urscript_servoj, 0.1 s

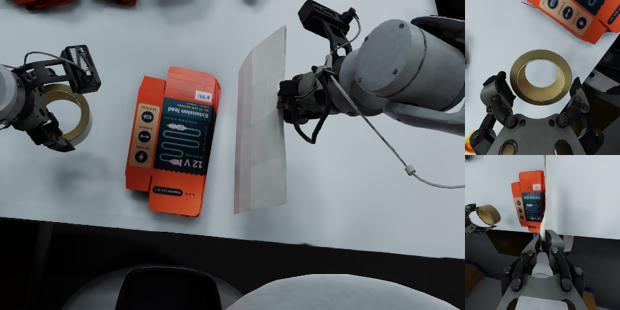R joints 42 -72 -38 -106 92 46 12, 388 -22 296, 17 19 -97, -3 -98 -19, 8. L joints 32 -15 -9 -99 35 -31 -29, 366 317 124, 20 -38 -90, -88 -47 1, 112. Camera 132 226 874, 26 -27 -93, 7 -95 30
servoj([0.7393, -1.2559, -0.6685, -1.8567, 1.6064, 0.8048, 0.2108]) # right
rq_move(238) # right
servoj([0.5622, -0.2657, -0.1514, -1.7224, 0.6071, -0.5332, -0.5052]) # left
rq_move(19) # left

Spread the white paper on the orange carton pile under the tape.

servoj([0.6769, -1.4455, -0.5711, -1.6986, 1.7055, 0.8480, 0.1640]) # right
rq_move(255) # right
servoj([0.5542, -0.2418, -0.1637, -1.6092, 0.5917, -0.5972, -0.4668]) # left
rq_move(77) # left
